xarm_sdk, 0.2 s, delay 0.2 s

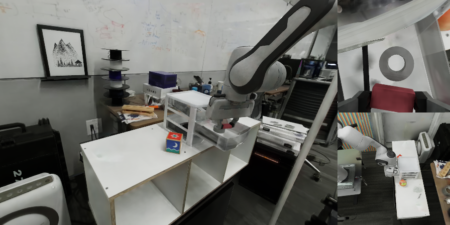R 563 -21 402, 1 2 -100, -27 -96 -2, 45. Camera 268 534 668, 71 -61 -37, -63 -78 7
arm.set_servo_cartesian([562.8, -21.2, 402.5, -178.6, -0.2, -15.5])
arm.set_gripper_position(494)

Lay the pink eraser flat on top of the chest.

arm.set_servo_cartesian([551.1, -23.7, 441.5, -179.7, 0.2, -15.5])
arm.set_gripper_position(460)
